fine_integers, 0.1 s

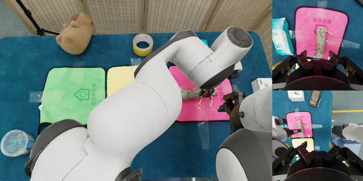R 339 -256 327, 3 1 -100, -100 2 -3, 85. L 554 -279 105, 2 1 -100, -99 -16 -2, 85. Camera 261 -25 822, 34 0 -94, 0 -100 0
33862,-25621,32661,-21766,22260,-215,8494,55379,-27858,10451,-23736,20214,-120,8499

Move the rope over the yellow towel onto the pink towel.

33858,-25622,32657,-21767,22261,-214,8493,54558,-27278,12059,-23816,20458,77,8500
